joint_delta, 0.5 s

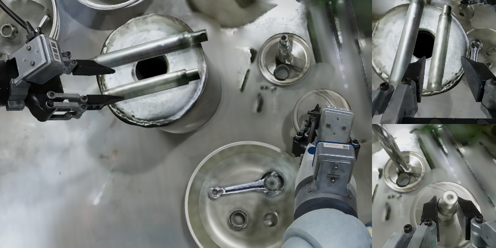R joints -56 40 -32 98 73 2 45, 396 -255 92, 64 -6 -77, -13 -99 -3, 21. L joints 5 -35 60 -102 -59 29 21, 410 40 272, 11 -64 -76, -91 -38 19, 42. Camera 300 -194 880, 9 21 -97, 2 -98 -21

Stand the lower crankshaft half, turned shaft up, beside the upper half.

R497537489417478524470479 L422456573486552543482499
